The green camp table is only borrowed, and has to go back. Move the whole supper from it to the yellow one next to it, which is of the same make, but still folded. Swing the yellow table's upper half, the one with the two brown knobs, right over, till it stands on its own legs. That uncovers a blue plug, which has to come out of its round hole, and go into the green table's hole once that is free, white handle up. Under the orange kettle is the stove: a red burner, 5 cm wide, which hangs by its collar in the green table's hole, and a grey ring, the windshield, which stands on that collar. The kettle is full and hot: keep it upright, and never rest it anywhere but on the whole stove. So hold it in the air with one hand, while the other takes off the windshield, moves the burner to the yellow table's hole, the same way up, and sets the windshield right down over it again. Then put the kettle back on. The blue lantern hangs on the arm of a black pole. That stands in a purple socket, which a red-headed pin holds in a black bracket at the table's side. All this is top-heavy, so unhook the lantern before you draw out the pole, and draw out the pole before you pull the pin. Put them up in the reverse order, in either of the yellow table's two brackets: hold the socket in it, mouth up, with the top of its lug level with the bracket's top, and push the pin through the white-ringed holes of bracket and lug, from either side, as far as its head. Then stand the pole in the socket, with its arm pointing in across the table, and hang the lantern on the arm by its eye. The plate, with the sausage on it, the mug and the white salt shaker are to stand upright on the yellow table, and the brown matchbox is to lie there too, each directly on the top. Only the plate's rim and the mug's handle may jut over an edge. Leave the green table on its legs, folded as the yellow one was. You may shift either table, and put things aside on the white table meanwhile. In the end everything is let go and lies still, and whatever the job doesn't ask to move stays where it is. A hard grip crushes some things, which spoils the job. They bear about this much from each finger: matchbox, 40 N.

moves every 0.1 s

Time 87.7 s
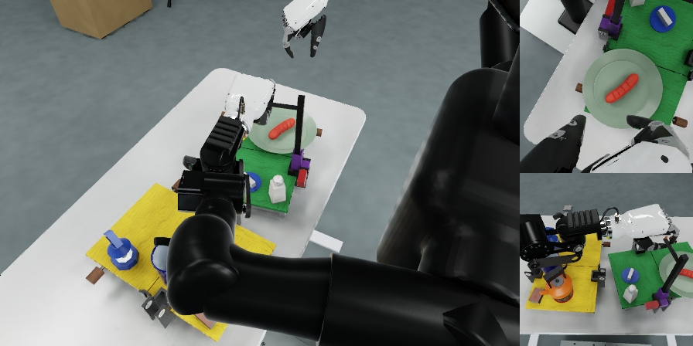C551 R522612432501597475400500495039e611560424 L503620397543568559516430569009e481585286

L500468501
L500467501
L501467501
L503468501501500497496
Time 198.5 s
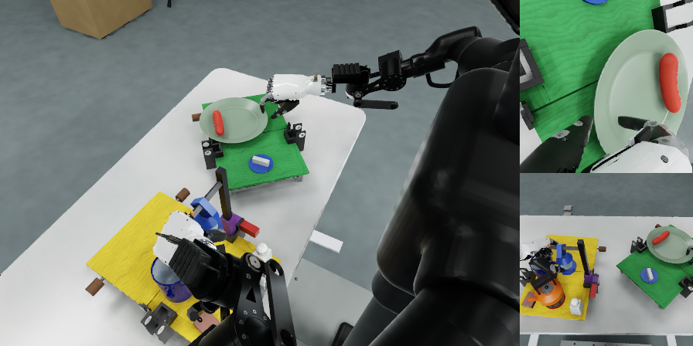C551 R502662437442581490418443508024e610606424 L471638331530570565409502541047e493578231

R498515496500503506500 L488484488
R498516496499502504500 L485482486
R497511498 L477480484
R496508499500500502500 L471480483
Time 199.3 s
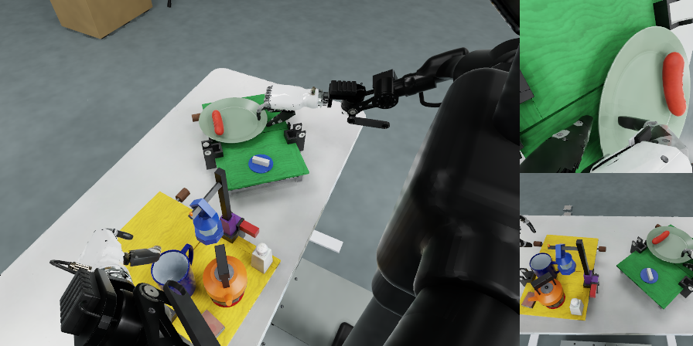C551 R499668436436576491423437510024e608616420 L445629316530570565409501541047e498574227

R497500500 L451503475
R498500499e501508495 L453503477
Re502509494 L466503483
R501504497 L477502490
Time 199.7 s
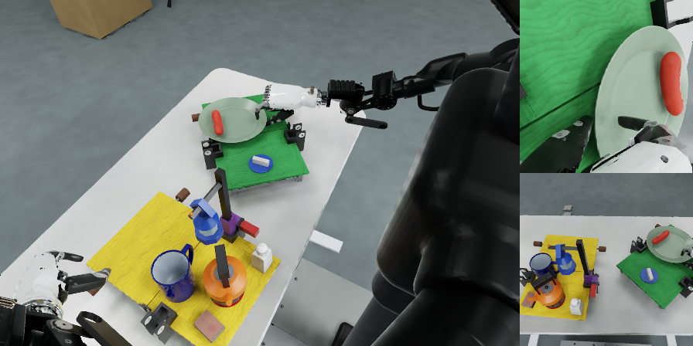C551 R498668436436576491423436509024e608618418 L429629308529570565408501540047e494576231

R501502498 L490501496
L497501499
hold
hold
R501502500500500501488
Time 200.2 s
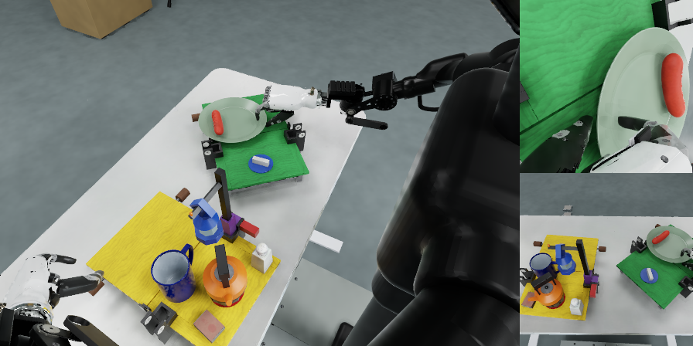C551 R498668436436576491423436509021e608618418 L427629307529570565408501540047e493577232

R502504499500500501488
R502505499500500501485
R502503499500500502489
R502501499
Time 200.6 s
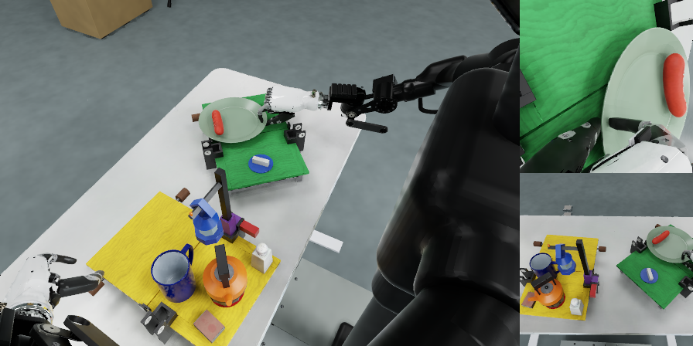C551 R499669436434575491425435509005e608619417 L427630307529570565408501540047e493577232

R501500499500500502500
R500497500500500504500e503509493
R500494500500500505500e504511491
R502495497500500506500
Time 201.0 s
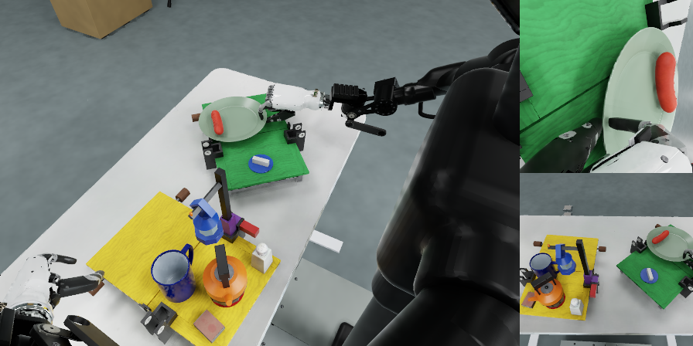C551 R499667436430571492429430509004e609622415 L427630307529570565408501540047e493577232

R501492497500500508500
R500491499500500508500
R500492500501500506500
R500495500500500503500
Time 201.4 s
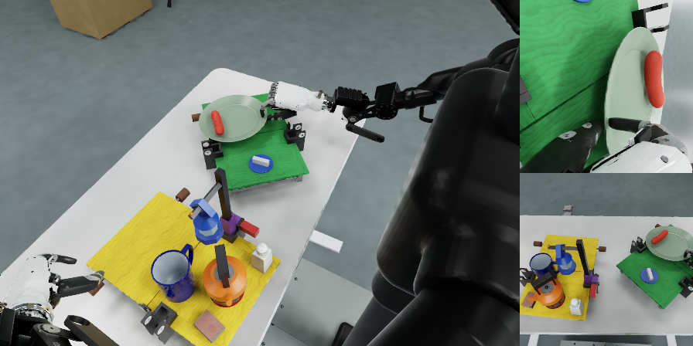C551 R499664436424564492435424508004e609624414 L427630307529570565408501540047e493577232

R500498501e501506494
Re501506495
R500503498
hold
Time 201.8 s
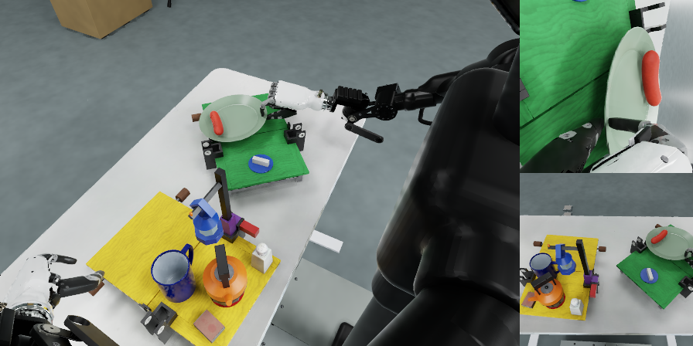C551 R499663436423564492436424508003e609625413 L427630307529570565408501540047e493577232

hold
hold
hold
R500493500501500502500
R500487500
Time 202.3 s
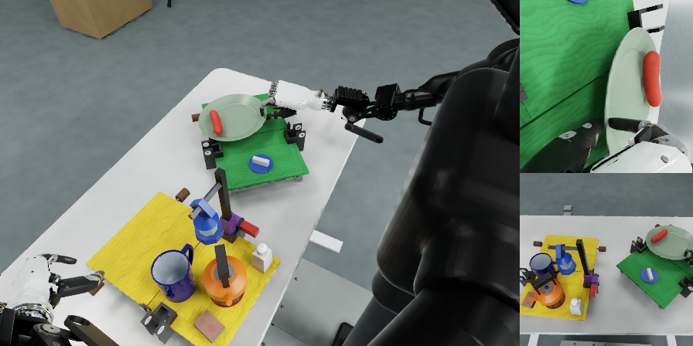C551 R499662436423563492437423508003e610625413 L427630307529570565408501540047e493577232

R501481500500499503500
R501479501500498504500
R501482501501498503500e505502497
R501483500501498503500e505504496
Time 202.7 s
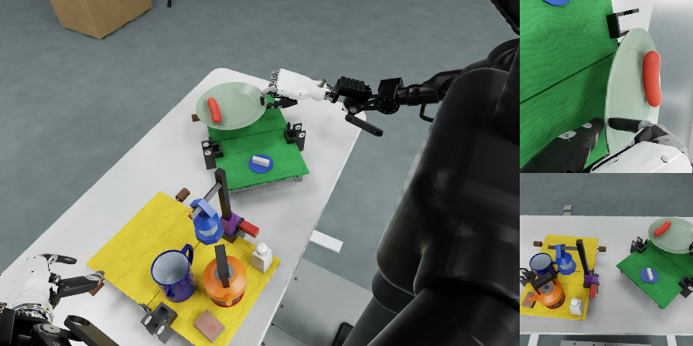C551 R499653437420559491441420505003e612624413 L427630307529570565408501540047e493577232

R501495496
R501500498
hold
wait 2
R496498490500499500500
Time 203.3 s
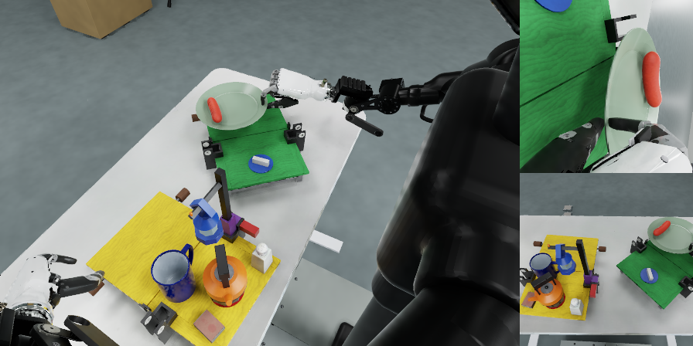C551 R499653435420559490441420505003e612624412 L427630307529570565408501540047e493577232

R491497480500497500500
R485497468500495500500
R482496464500494500500
R480493461499494501500
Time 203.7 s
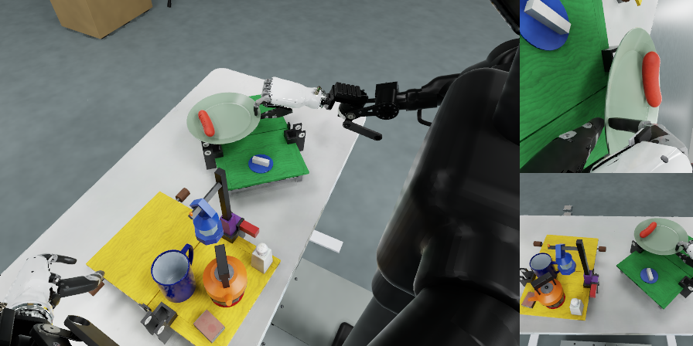C551 R493652423421559485440420501003e610626411 L427630307529570565408501540047e493577232

R479492462500494501500
R479493461500493501500
R478493462500494501500
R477495462500494501500
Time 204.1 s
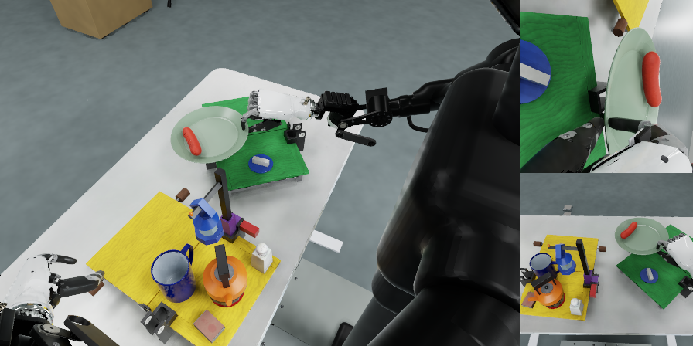C551 R485651407423560478440420495003e605628410 L427630307529570565408501540047e493577232

R477495461499493501500e478499502
R477496462499494501500e476497503
R477493467501494502500
R477496464500494502500
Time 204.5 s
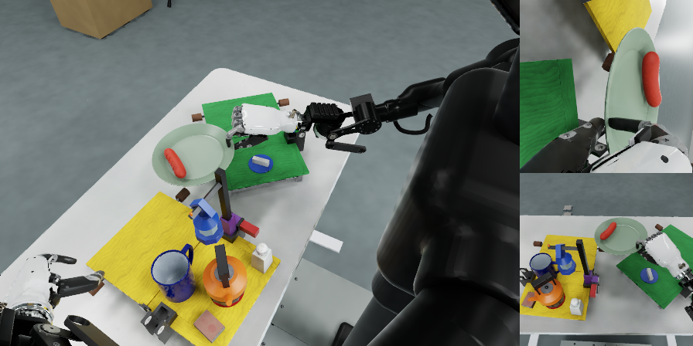C551 R477651392425559471441420490003e595628410 L427630307529570565408501540047e493577232

R477500462500494501500
R478502461500494500500e470497497
R478501461500494501500e468493498
R477497466501494502500
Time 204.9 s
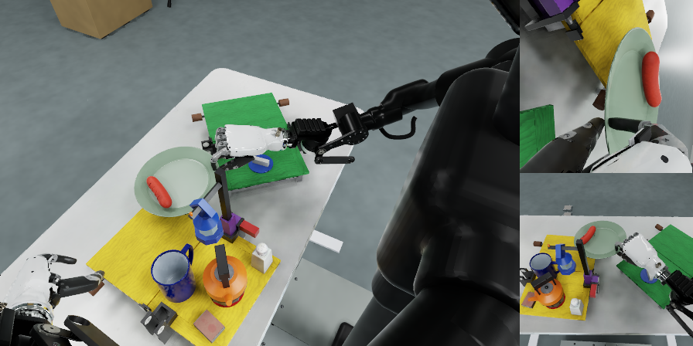C551 R469654377428560464441420485003e584628407 L427630307529570565408501540048e493577232

R477499464500494502500
R480504462500493501500
R482505462500494500500e469494487
R488508472500496499500e476492493
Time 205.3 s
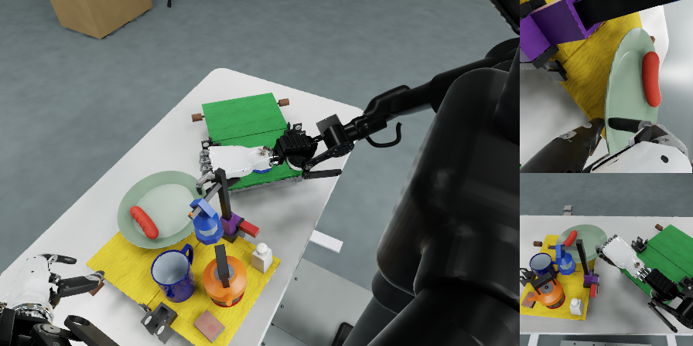C551 R462658362432560458442421480003e574628401 L427630307529570565408501540048e493577232

R491505485501498499500
R496511492501500498500
R499515492501500497500
R500514494502500496500e492495500
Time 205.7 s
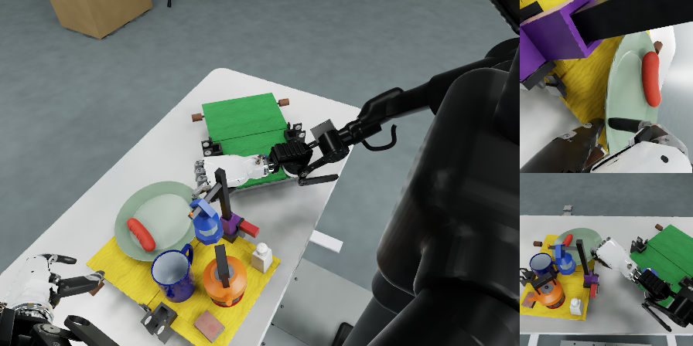C551 R461663358435563458439424479003e570628399 L427630307529570565408501540048e493577232

R501513496502500495500e492492503
R498506502503500495500
R499509502503500494500
R500509501503500494500
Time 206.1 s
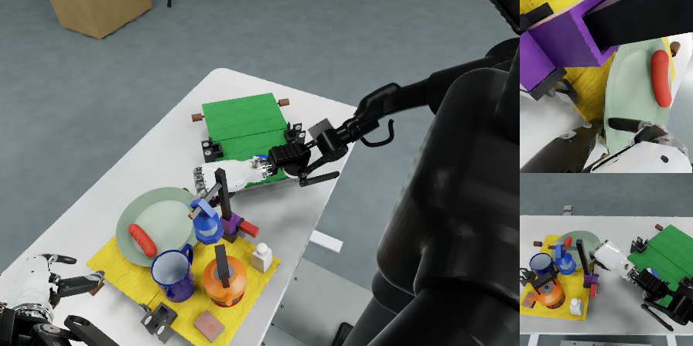C551 R461667358440569460434429477003e568625400 L427630307529570565408501540048e493577232

R500509500503500495500
R500507500502500497514
R500505500501500498509
R500503501501500497509e495493503
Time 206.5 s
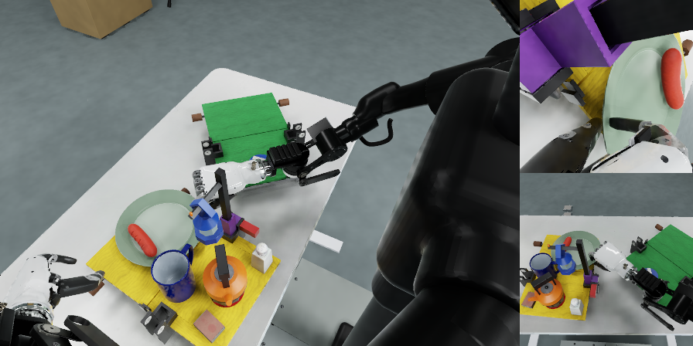C551 R461669358443573462430432476006e567625400 L427630307529570565408501540048e493577232

R499499500501499498511e494491505
R497495502501500500511
R498495502501500500508
R500499500501500499505
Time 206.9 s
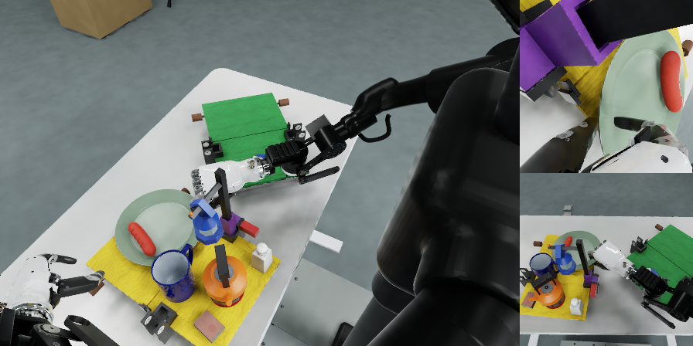C551 R460668358444573462430433475014e566623401 L427630307529570565408501540048e493577232

hold
hold
hold
R506499502
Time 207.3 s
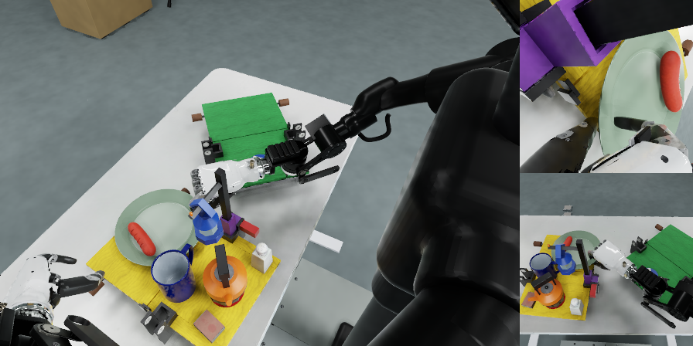C551 R461668358444574462430433475015e566622402 L427630307529570565408501540048e493577232

R511498504500499499500
R513490509501499497500
R513483512501500496500
R514477524498504497517
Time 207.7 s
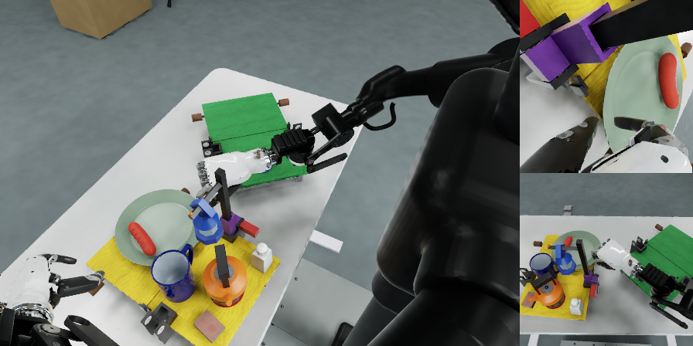C551 R465662361447575462427436475018e572619409 L427630307529570565408501540048e493577232

R518479533495508496517
R528488547488514494522
R536496556483518493517
R540502563482520492509e549488522
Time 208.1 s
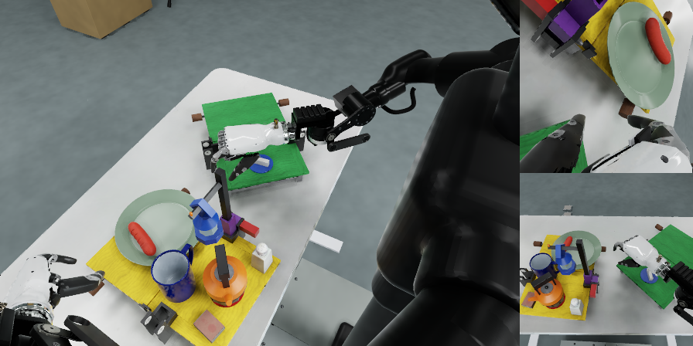C551 R476656379444571458421439504041e586615418 L427630307529570565408501540048e493577232

R540500562481520492500e547483519
R537497564482519492500
R537497564482519492500
R536499563483519491500
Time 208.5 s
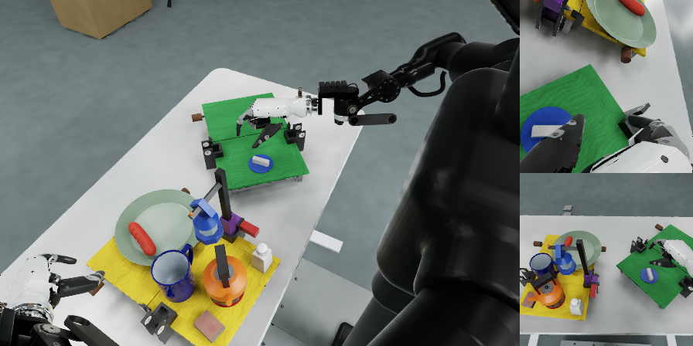C551 R490652405438564455422454543042e603608424 L427630307529570565408501540048e493577232

R535501562483519491500
R534501563482519491500
R534504563482519491500
R532507565482520491500
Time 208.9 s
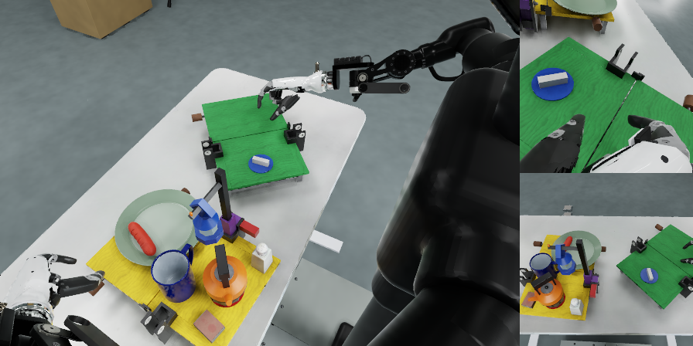C551 R502651430432558455435479573042e614600425 L427630307529570565408501540048e493577232

R531510564482521490500
R531515563482521491500
R532519562481521491500
R531525555481520492500e496496502
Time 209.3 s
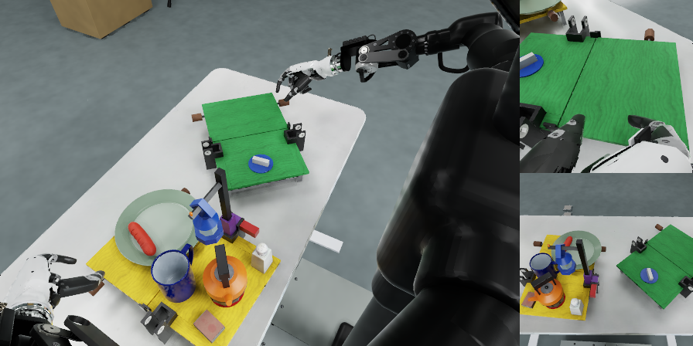C551 R515658455426555460459511591042e617597425 L427630307529570565408501540048e493577232

R528526548482518493500e492500502
R517516533488513496500
R511512519493508498500
R505508506496503499500
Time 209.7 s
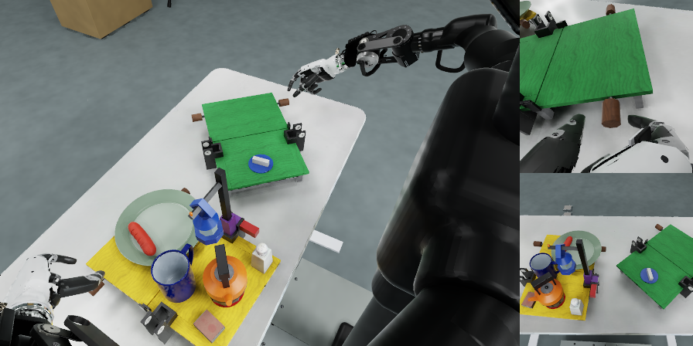C551 R522665468423553464475527593042e614598426 L427630307529570565408501540048e493577232

R501503502
hold
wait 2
R496506497
R492512495
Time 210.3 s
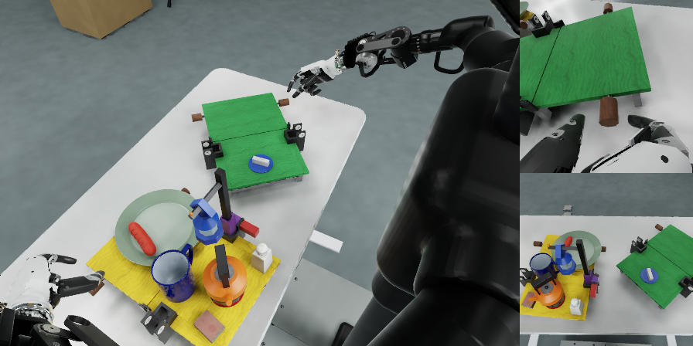C551 R521667467423553464476528593042e613599426 L427630307529570565408501540048e493577232

R489515494
R488515494
R489512494
R491510495
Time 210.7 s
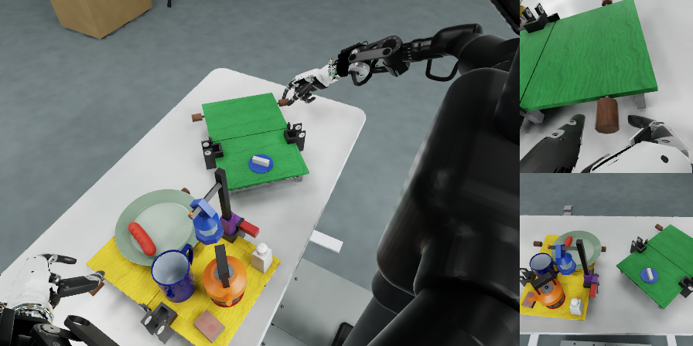C551 R517672465423553464476528593042e610603425 L427630307529570565408501540048e493577232

R495506498499500500460
R498502499499500500460
R499500499500500500481
R499500499500500500481
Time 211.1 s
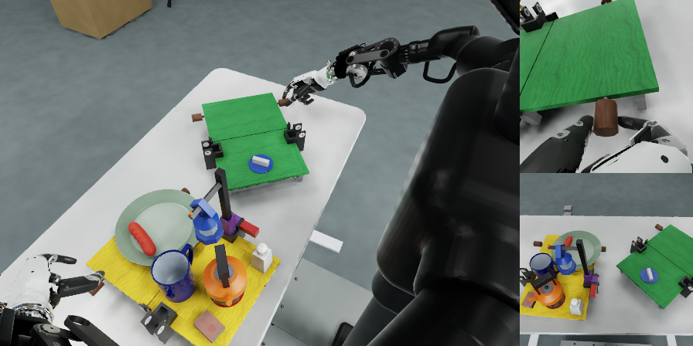C551 R516673465423553464476528593023e608604425 L427630307529570565408501540048e493577232

R499500499500500500481
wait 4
R499491501499500500490
R499482503498500499490
R498472505498500500490
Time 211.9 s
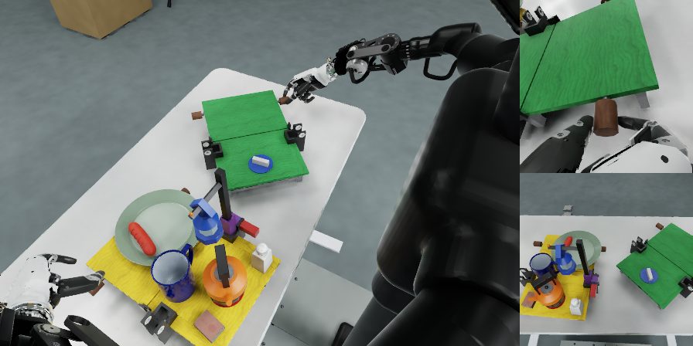C551 R516670465424553463477532592023e609602426 L427630307529570565408501540048e493577232

R497467505497500500490
R499465501497500500490
R500464498498500501490
R502467494498500501490
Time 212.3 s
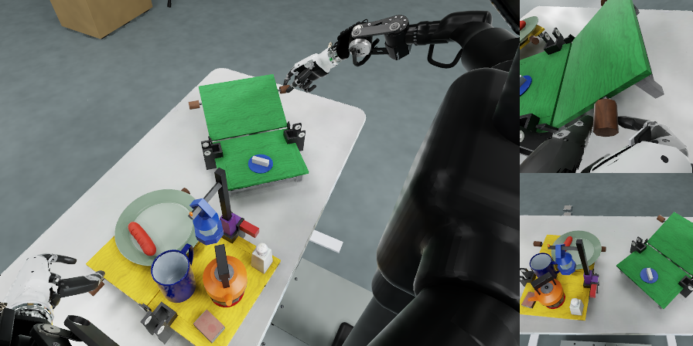C551 R516658463425552459477537590023e612595427 L427630307529570565408501540048e493577232

R503469491498500500490
R504471487498500500490
R505473485498500500490
R506477482497500500490
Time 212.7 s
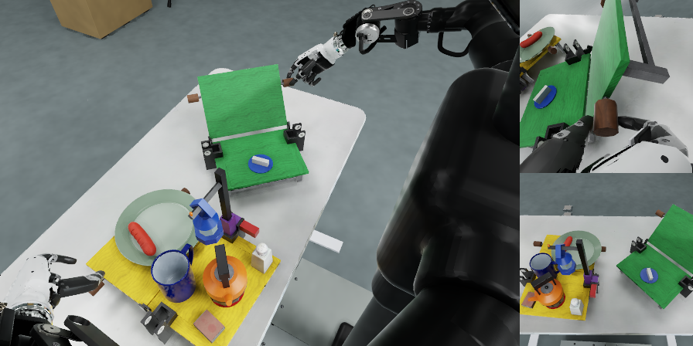C551 R518648456425550457478542588023e616589427 L427630307529570565408501540048e493577232

R507480479497500500490e511476498
R506484482498500500490e509478498
R503484484499499500490
R501490492
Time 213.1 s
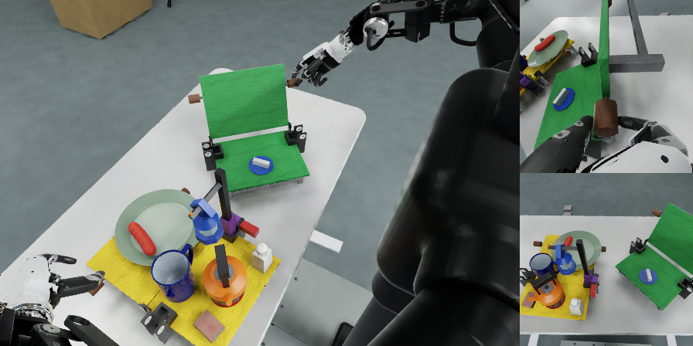C551 R520644449426550455478546586023e620582426 L427630307529570565408501540048e493577232

R499494499
R499496502
R499496502
R499496502
R499496502
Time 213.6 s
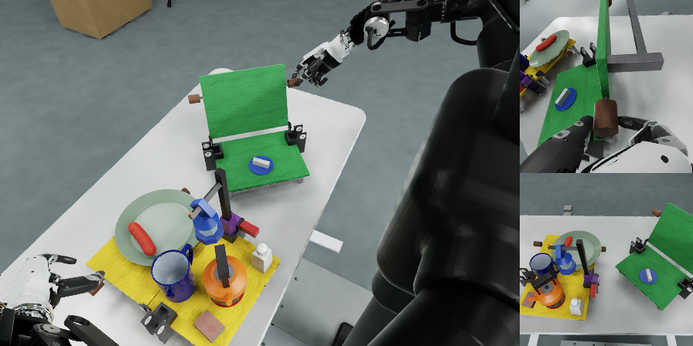C551 R521643449426550455478546586023e620582426 L427630307529570565408501540048e493577232

R499497502
R499497501
R499498501
R499499501
